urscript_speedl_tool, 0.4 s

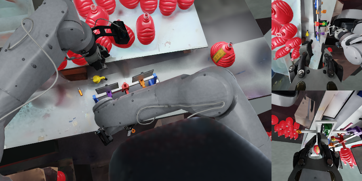R -28 893 183, 20 96 17, -60 -2 80, 4. L -108 652 314, 23 97 6, 35 -3 -94, 26. Camera 1042, 0 95 32, 100 0 0

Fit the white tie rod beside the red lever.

speedl(in_tool([-0.025, 0.008, 0.006, -0.08, -0.01, -0.29]), a=5) # right
rq_move(255) # right
speedl(in_tool([0.000, 0.000, 0.000, 0.00, 0.00, 0.00]), a=5) # left
rq_move(198) # left
